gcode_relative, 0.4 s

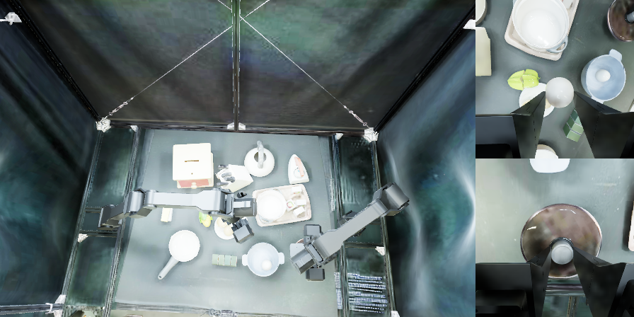R -114 -295 74, 1 0 -100, 100 0 1, 24. L -10 -39 149, 0 -31 -95, -87 -46 15, 33. Camera -262 -34 1329, 38 1 -92, 2 -100 0

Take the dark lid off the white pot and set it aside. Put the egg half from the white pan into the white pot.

T1 G91 G1 X-1.5 Y-0.2 Z-23.4 A0.0 B0.0 C0.0 S17.1
T2 G91 G1 X10.8 Y-21.3 Z-1.7 A-2.9 B-1.9 C-3.2 S30.4
